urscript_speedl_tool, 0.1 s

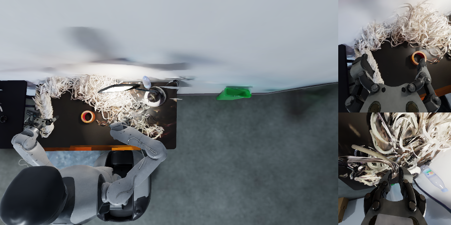R -310 1378 81, 8 95 31, -22 -29 93, 18. L -847 1250 128, 22 57 79, 96 3 -28, 121. Camera 1501, 0 99 10, 100 0 0

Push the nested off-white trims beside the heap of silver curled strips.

speedl(in_tool([0.126, -0.008, -0.011, 0.10, -0.01, 0.18]), a=5) # right
rq_move(249) # right
speedl(in_tool([0.000, 0.000, 0.000, 0.00, 0.00, 0.00]), a=5) # left
rq_move(0) # left
